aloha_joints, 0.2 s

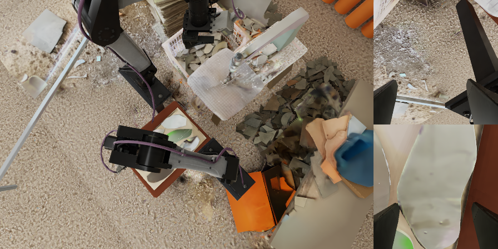R joints 126 146 73 -13 -4 -57, -195 78 -183, -9 2 -100, -5 100 2, 71. L joints -11 79 62 -69 4 37, 209 198 132, 6 -9 -99, -75 -66 1, 68. Camera -91 -108 747, 12 13 -98, 74 -68 0
[-0.194, 1.379, 1.088, -1.205, 0.074, 0.651, 0.78, 2.190, 2.542, 1.269, -0.233, -0.062, -1.002, 0.82]

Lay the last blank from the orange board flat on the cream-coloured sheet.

[-0.194, 1.379, 1.088, -1.205, 0.074, 0.651, 0.78, 2.190, 2.511, 1.269, -0.270, -0.062, -1.002, 0.92]
